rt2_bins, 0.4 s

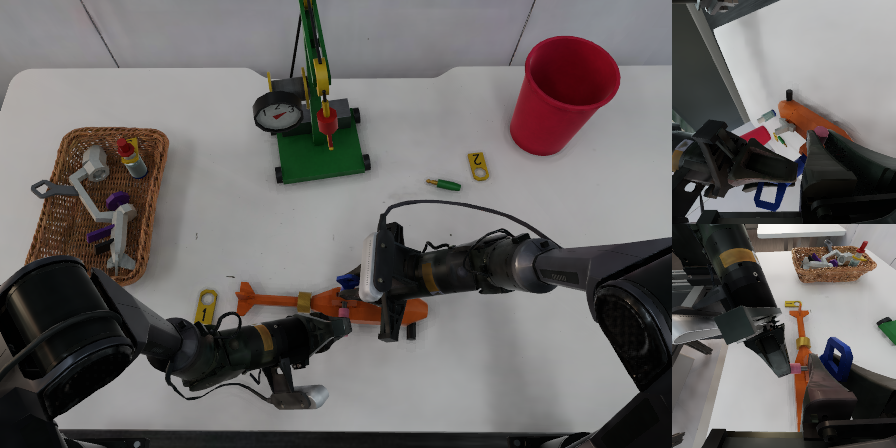R 238 -36 117, 8 78 -62, 99 -10 1, 16. L 188 -18 75, 30 -74 -59, 6 64 -77, 14. Camera -8 -24 853, 43 1 -90, -1 -100 -2

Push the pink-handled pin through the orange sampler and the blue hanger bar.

0 128 128 128 128 128 128 255 135 128 128 128 128 128 255
